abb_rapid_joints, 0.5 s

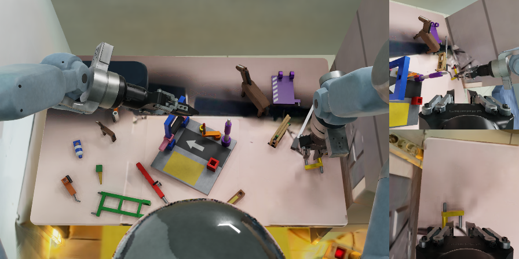R joints 44 67 -144 80 -22 23 -1, 453 -341 39, 0 -1 -100, 3 100 -1, 22. L joints -46 -71 121 -73 -146 28 44, 511 -43 243, -8 -84 -54, -33 -48 81, 24. Camera 5 8 1215, 43 -5 -90, -11 -99 0
T_ROB_R: MoveAbsJ [44.2,66.5,-143.7,80.4,-22.2,22.8,-1.4], vmax, fine, tool0;
T_ROB_R: g_MoveTo 22.5;
T_ROB_L: MoveAbsJ [-45.6,-71.0,121.5,-73.4,-146.3,27.5,43.9], vmax, fine, tool0;
T_ROB_L: g_MoveTo 24.3;

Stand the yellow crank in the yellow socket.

T_ROB_R: MoveAbsJ [41.4,67.0,-143.0,78.0,-22.1,22.1,-1.0], vmax, fine, tool0;
T_ROB_R: g_MoveTo 23.1;
T_ROB_L: g_MoveTo 25.6;
